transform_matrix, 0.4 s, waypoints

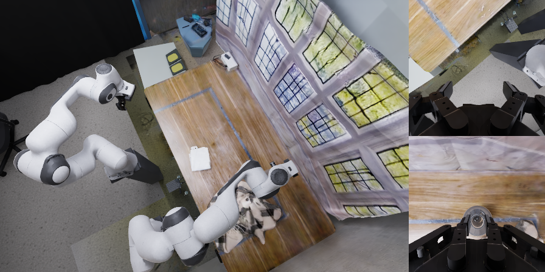R 786 -265 281, 35 0 -94, 0 -100 -1, 24. L 206 494 305, -3 -3 -100, -66 -75 4, 85. Camera 362 -204 1478, 13 25 -96, 89 -46 0
right matrix: 0.937 -0.002 0.348 0.786 -0.004 -1.000 0.004 -0.265 0.348 -0.005 -0.937 0.281; gripper: 0.024
left matrix: 0.755 -0.655 -0.027 0.206 -0.656 -0.754 -0.029 0.494 -0.002 0.040 -0.999 0.305; gripper: 0.085

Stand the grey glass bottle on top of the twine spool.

right matrix: 0.939 0.005 0.343 0.784 0.005 -1.000 0.001 -0.265 0.343 0.001 -0.939 0.286; gripper: 0.069
left matrix: 0.754 -0.656 -0.027 0.207 -0.656 -0.754 -0.029 0.494 -0.002 0.040 -0.999 0.305
